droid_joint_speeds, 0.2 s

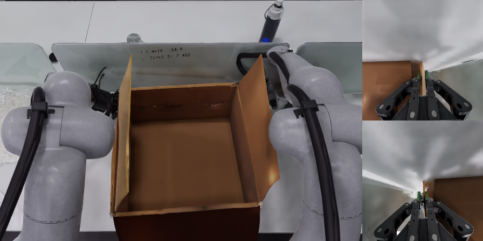R joints 6 45 -12 -97 68 108 43, 632 -168 48, -3 81 -59, -100 -4 1, 16. L joints -17 44 29 -104 -77 102 -34, 607 213 44, 1 -80 -60, 100 2 -1, 17. Camera 1 1 1067, 48 1 -88, 0 -100 -1

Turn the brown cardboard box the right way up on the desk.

[-0.04, 0.03, -0.02, 0.05, -0.03, -0.06, 0.01, 0.76, 0.04, 0.00, 0.02, 0.01, 0.06, -0.05, 0.00, 0.76]
